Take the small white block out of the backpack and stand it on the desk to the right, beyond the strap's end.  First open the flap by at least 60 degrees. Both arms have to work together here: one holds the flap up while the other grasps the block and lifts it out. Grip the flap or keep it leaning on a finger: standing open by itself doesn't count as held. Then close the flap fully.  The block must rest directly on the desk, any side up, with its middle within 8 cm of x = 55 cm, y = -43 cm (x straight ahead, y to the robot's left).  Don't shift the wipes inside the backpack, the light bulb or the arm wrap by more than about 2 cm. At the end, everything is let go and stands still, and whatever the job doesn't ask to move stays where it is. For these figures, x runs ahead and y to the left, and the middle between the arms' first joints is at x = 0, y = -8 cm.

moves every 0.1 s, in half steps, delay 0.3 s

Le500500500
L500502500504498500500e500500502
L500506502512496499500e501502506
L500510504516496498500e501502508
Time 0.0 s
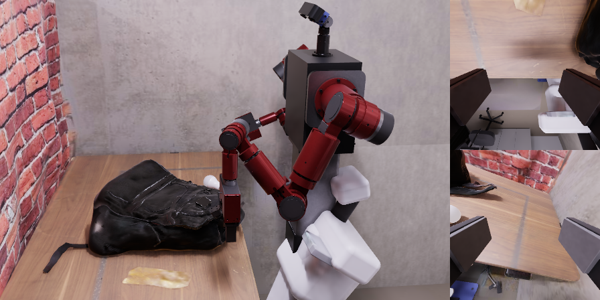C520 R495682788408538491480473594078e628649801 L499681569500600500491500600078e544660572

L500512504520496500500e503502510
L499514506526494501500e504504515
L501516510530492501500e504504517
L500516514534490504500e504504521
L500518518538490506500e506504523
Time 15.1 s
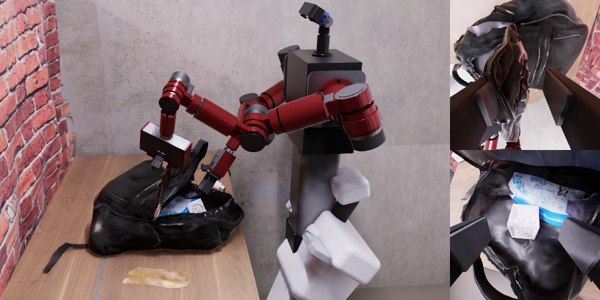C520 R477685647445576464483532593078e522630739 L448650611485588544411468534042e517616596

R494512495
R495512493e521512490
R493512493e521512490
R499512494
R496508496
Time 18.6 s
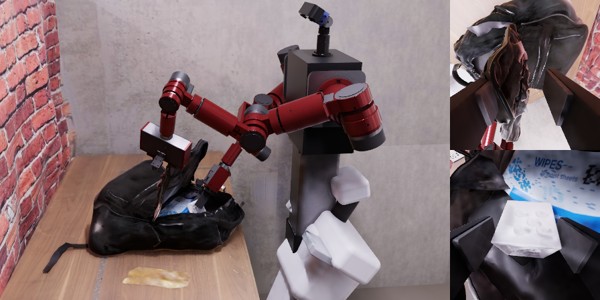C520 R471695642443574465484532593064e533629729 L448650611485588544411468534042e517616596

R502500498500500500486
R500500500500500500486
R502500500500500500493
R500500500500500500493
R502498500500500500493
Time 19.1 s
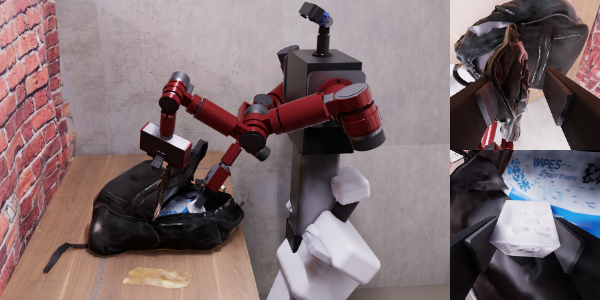C520 R471695642443574465485532593054e533629730 L448650611485588544411468534042e517616596

R504496498498500500490
R504492500
R504488504
R505482507e482510520
R507476509e482514522
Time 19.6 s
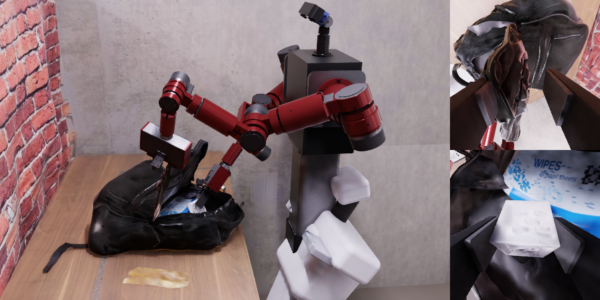C520 R472695642443574464484533593054e531629731 L448650611485588544411468534042e517616596

R513480509
R511476509
R509474509
R509474509e492516517
R507476509e500522514
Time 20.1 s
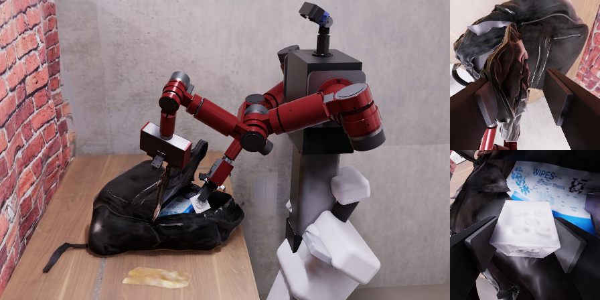C520 R474690644443574464484533593054e526630735 L448650611485588544411468534042e517616596

R515484510
R515480512
R513478513
R513476513e500522514
R513476513e507526513
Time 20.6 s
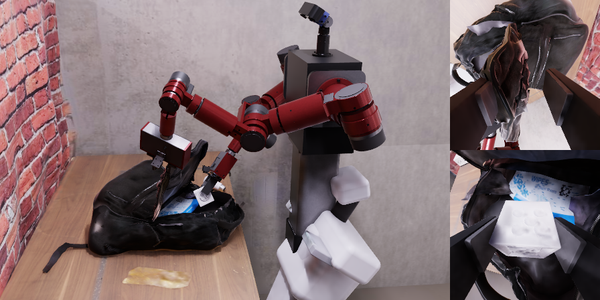C520 R478684647443574464484533593054e524632739 L448650611485588544411468534042e517616596

R519482512
R511482511
R511482511
R513478513e505518511
R512478515e507522509
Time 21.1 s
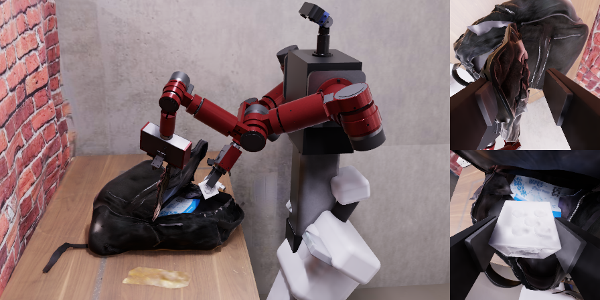C520 R481679650443574464484533593054e523635742 L448650611485588544411468534042e517616596

R519482514
R515480514
R513478513
R511480513
R505488507e508512503
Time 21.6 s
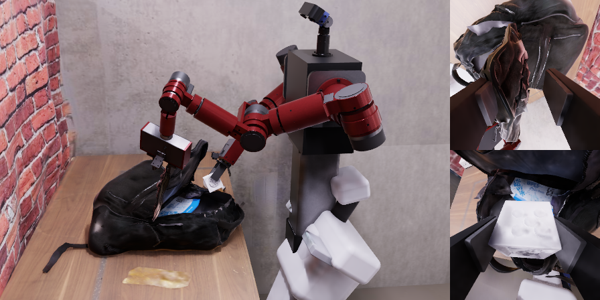C520 R485674654443574464484532593054e523638744 L448650611485588544411468534042e517616596

R500494502e508512501
hold
R498496502
R498496502
R498496500
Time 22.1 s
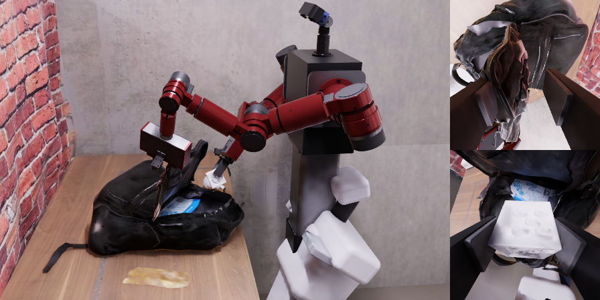C520 R487672656443574464484533593054e523640745 L448650611485588544411468534042e517616596

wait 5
R502500504500498500490e501508506
R502500516498494500490e504526519
R500502534498490500490e510548537
R492504555498490502490e523566553
R483502583495492506490e535582568
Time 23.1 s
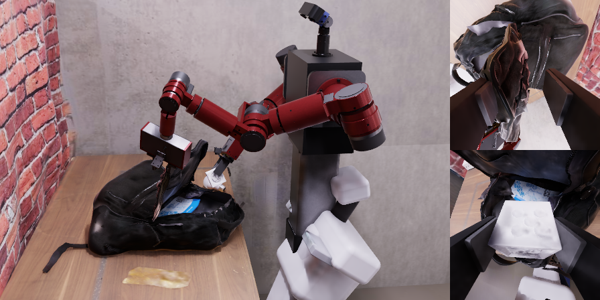C520 R487671656443574463483533593054e524642747 L448650611485588544411468534042e517616596

R471504618495498508490e552588580
R462510653501506508490e567586588
R461516681507514511490e579578589
R465518699511520511490e587566588
R476518703515522510490e586550582
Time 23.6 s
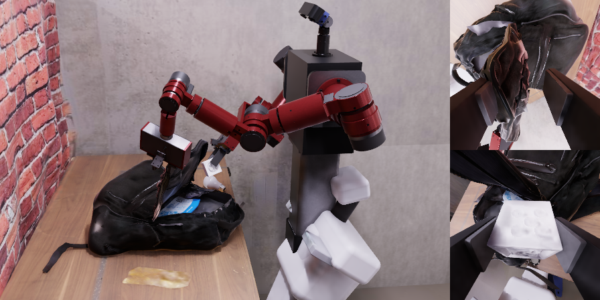C520 R482669678441569458474534591054e533659762 L448650611485588544411468534042e517616596

R490516686517520508490e579536571
R500514649515516506490e564522555
R504510591510510503490e541512535
R504506535504504500490e515504514
R501502506
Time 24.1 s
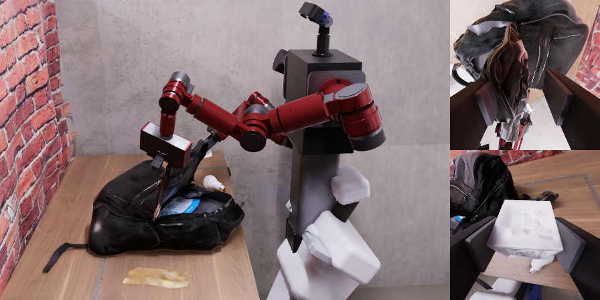C520 R475672728428566477487520597054e552673782 L448650611485588544411468534042e517616596

hold
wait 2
R491506505502500502490 L506504497502500502500
R483512512 L513506493503500506500
R480516518504502502490 L515510494503502510500
R480516518 L515510494505502511500
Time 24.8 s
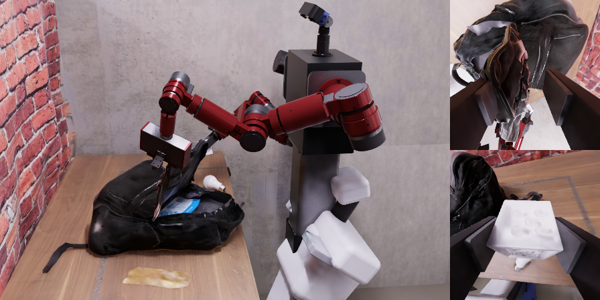C520 R475673736427565481490517598054e557675786 L448650611485588545412468534042e517617596

R484514514502502502490e512502503 L515510496505500509500
R482514516502504502490e514502501 L515510496505500511500
R482516514502502502490 L514510498505500511500e516542502
R482514516504502504490 L515510496505500511500e516542502
R482516516 L515512492503500510500
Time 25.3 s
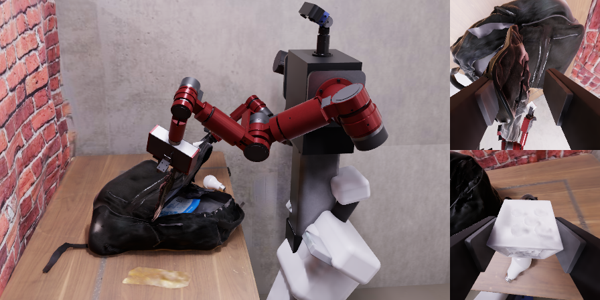C520 R470676740425564484491514599054e558675789 L451652609477585548415459533042e520626599

R482514514502502502490 L515510496503500510500
R482512516504502502490 L514510498505500511500
R480514516 L514512498505500511500
R480514516502502502490e506502505 L515512496505500511500
R480514516504504504490e510502503 L515512496505500513500
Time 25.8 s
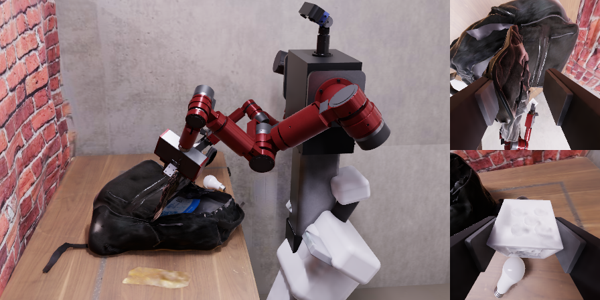C520 R465680743423562486492512599054e558675792 L455654607468580551420449531042e524635601

R484516514 L515510496505500511500
R482514514502500502490 L514512498505500511500
R480514516502502502490 L513512495505500511500
R480516518504502502490 L515514496505500511500
R480514516504502504490 L515514496505500513500e524532501
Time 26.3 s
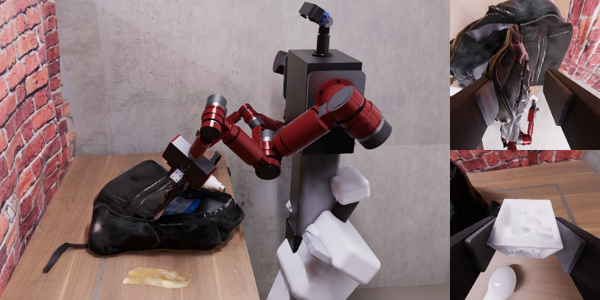C520 R460684747421560489493510599054e559675794 L459656606460574554426439528042e529642603

R482514514 L512514497503500510500e522528500
R484514514502502502490 L513514495503500508500
R482514516 L513514495505500511500
R480514516504502502490 L513516495505500513500
R480514518 L512516497505500511500
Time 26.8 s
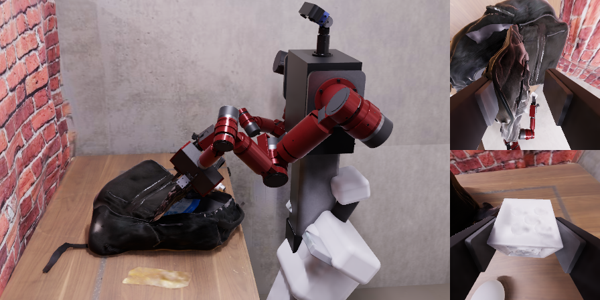C520 R455687750419558491495508600054e558675797 L462659605453567557433430526042e535649604

R482512514502502502490 L512514497505500509500
R482512516504502504490 L512514497505500511500
R480514516 L511514495503500510500
R480516516502502502490 L511516495503500510500
R480514516504504502490 L510516497505500513500
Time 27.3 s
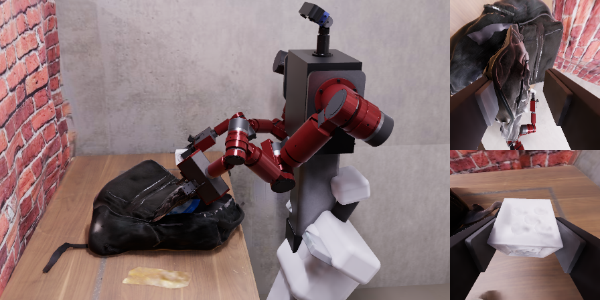C520 R450691754418556494496505600053e557674799 L465662604446559560441423523042e541654606

R482512514 L512516497505500511500
R483514512502502502490 L510518497505500509500
R482518514502502504490 L510518497505500511500e519508514
R484520514 L511518495505500513500e518508516
R484520514502500502490 L510516497505500513500
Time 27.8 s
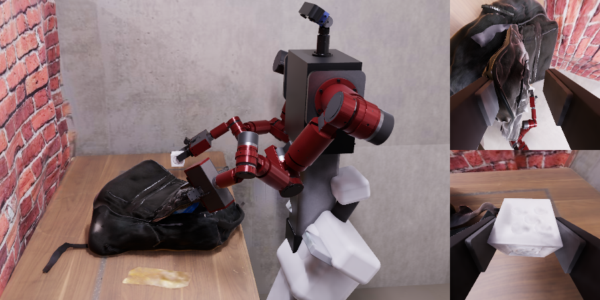C520 R445694758416555497498503600053e556674801 L467666603440550562450416520042e547659607

R487516511 L508516499503500508500
R491512507 L508520497505500511500
R493510505502502500490 L510524497506500515500
R493512505 L513528495506498515500
R496508502 L508520497505500511500
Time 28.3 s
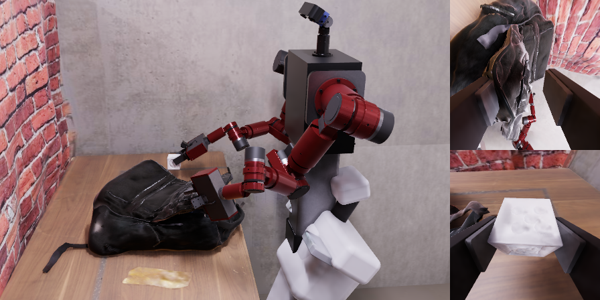C520 R441699761415553497498502600053e556674802 L470670602435541564460410516042e552662609

R498508502 L508520497505500511500
R496512502 L508524497506500515500e518506504
R496514502 L510528497506500515500e518506502
R498508502 L506518497505500511500
R498508502 L504518498505500509500
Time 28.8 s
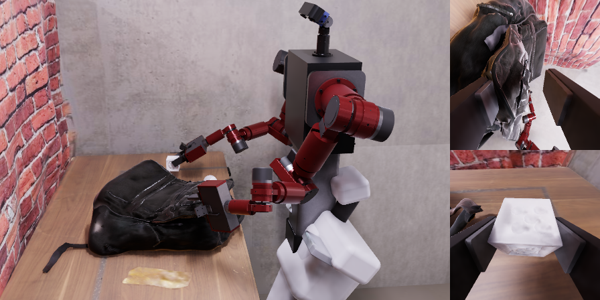C520 R440702762415552498499501600053e555674802 L472675601430528566472405511042e559665609

R498510502 L504520498505500513500
R498510502 L506522499505500513500
R498508500 L504520496505500509500
R498506500 L502516498503500506500
R498506500 L502514498501498508500
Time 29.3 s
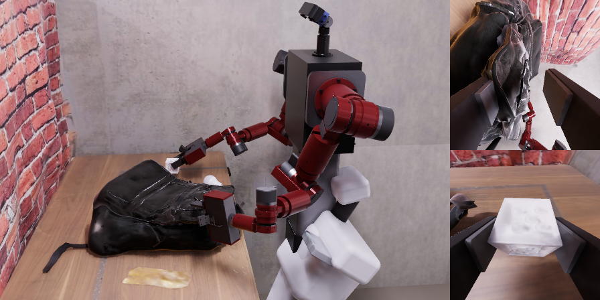C520 R439704762415552499499501600053e555674802 L473680601428516567484401506042e562667608

R500506500 L502514498503500508500
R500506500 L502512500503500506500
R500506500 L502510498501500506500
R500506500 L502510500501500506500
R498506500 L500510498502500504500
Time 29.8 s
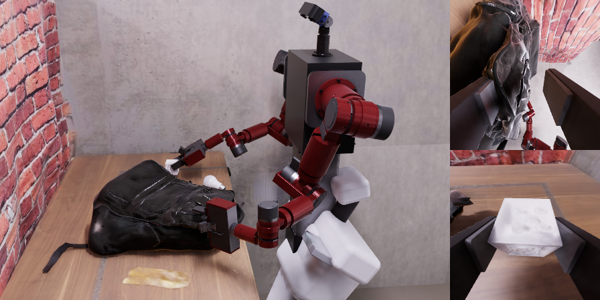C520 R439706762415552499499501600053e555674802 L474684601426508567492400503042e565669606

R498504500 L500508500504500504500
R500502500 L500508500
R500502500 L502508500502500504500
R500504500 L502506498
L500504498
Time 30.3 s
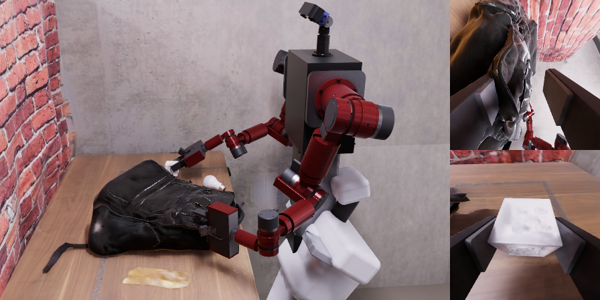C520 R439707762415553499499501600053e555674801 L474686601426503567497400501042e566670605

R500504500 L500504500
R500504500 L500504500
R500504500 L500504500
R498504500 L500504500
R498506500 L500504500
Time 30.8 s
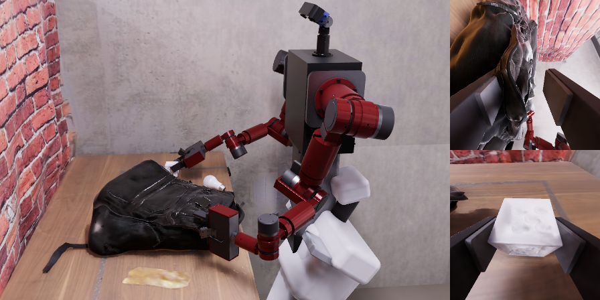C520 R438708762415552499499501600053e555674801 L474688601426502567498400500042e566670604

R500506500 L500506500
R500504500 L500506500
R500504500 L500504500
R500504500 L500504500
R500504500 L500504500
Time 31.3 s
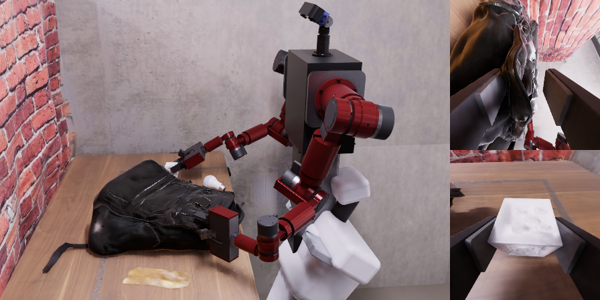C520 R438709762415552499499501600053e555674801 L474689601426502567498400501042e566670603

hold
hold
hold
hold
R500500500500500502526
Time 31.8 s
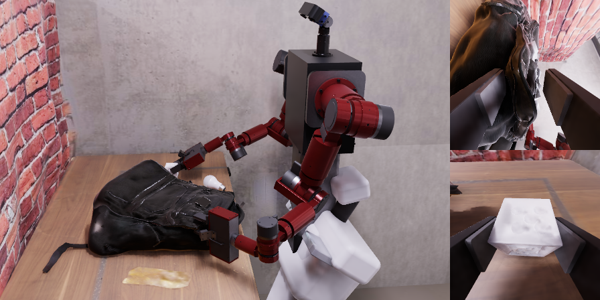C520 R438710762415552499499501600053e555674801 L474690601426502567498400501042e566670603

R500500500500500502526
R500502500500500500514
hold
hold
hold
R506490501 L509500493
